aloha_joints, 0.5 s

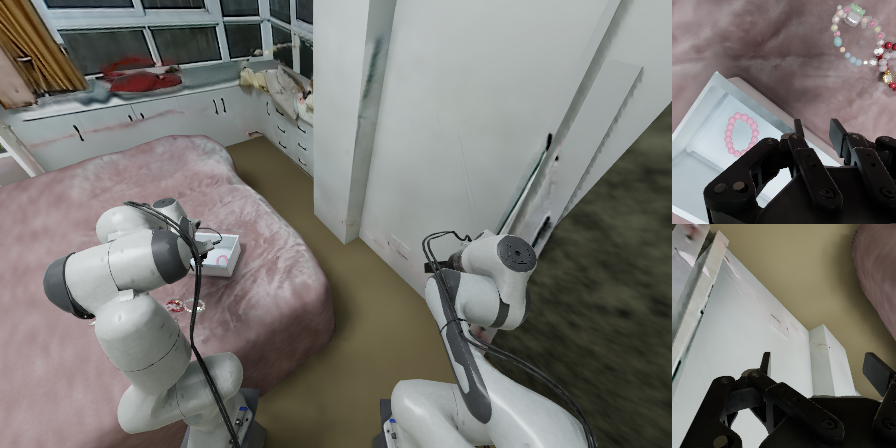R joints -3 -63 -6 -161 -4 127 -9, 349 -353 406, 48 -1 -88, -3 100 -3, 88. L joints 24 12 3 -128 1 138 -15, 475 555 132, -5 1 -100, -64 77 4, 32. Camera -126 -31 1080, 69 2 -73, 6 -100 3
[0.423, 0.217, 0.047, -2.229, 0.012, 2.417, -0.256, 0.36, -0.060, -1.099, -0.106, -2.805, -0.069, 2.213, -0.159, 1.00]

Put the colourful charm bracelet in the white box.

[0.442, 0.057, 0.105, -2.584, -0.030, 2.654, -0.490, 0.35, -0.060, -1.099, -0.106, -2.805, -0.069, 2.213, -0.159, 1.00]
